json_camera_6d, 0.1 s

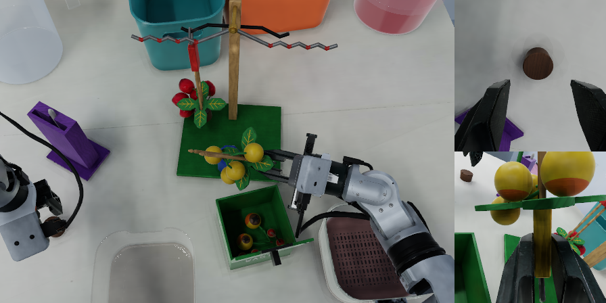R 44 12 602, -94 -23 26, 22 -97 -5, 12. L -295 107 637, 1 46 89, -90 38 -19, 51. Camera 682, 0 -45 -89
{"right": {"position": [0.044, 0.012, 0.602], "rotation": [-0.268, -0.008, -0.963, 0.220, -0.974, -0.053], "gripper": 0.012}, "left": {"position": [-0.295, 0.107, 0.637], "rotation": [0.428, 0.802, -0.417, -0.904, 0.382, -0.192], "gripper": 0.051}}

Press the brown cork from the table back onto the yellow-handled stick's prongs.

{"right": {"position": [0.044, 0.012, 0.602], "rotation": [-0.268, -0.008, -0.963, 0.221, -0.974, -0.054], "gripper": 0.000}, "left": {"position": [-0.297, 0.107, 0.637], "rotation": [0.428, 0.801, -0.420, -0.904, 0.379, -0.199], "gripper": 0.052}}
